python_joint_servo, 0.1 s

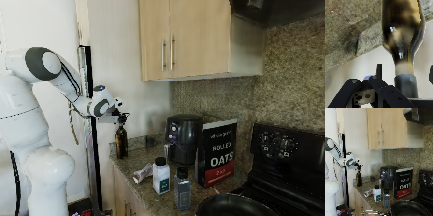R joints 23 -15 21 -144 18 171 -16, 437 398 273, 48 44 -76, -68 74 0, 66. Camera 25 -647 530, 61 78 -14, 79 -62 -2
arm.servo_j([0.404, -0.263, 0.371, -2.514, 0.317, 2.977, -0.273])
arm.gripper.move(0.066)

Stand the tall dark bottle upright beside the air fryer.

arm.servo_j([0.383, -0.200, 0.395, -2.489, 0.292, 3.027, -0.255])
